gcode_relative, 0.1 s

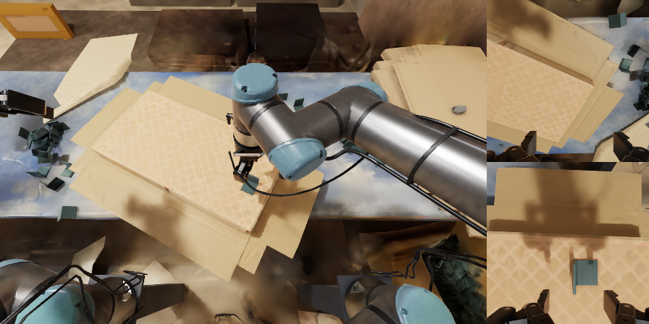R 346 -21 202, 0 1 -100, -91 42 0, 64. L 368 431 409, 45 0 -89, 3 100 1, 88. Camera 69 -3 758, 47 0 -88, 0 -100 1

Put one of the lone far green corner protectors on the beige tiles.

T1 G91 G1 X-0.2 Y0.1 Z-0.6 A0.0 B0.0 C0.0 S64.3
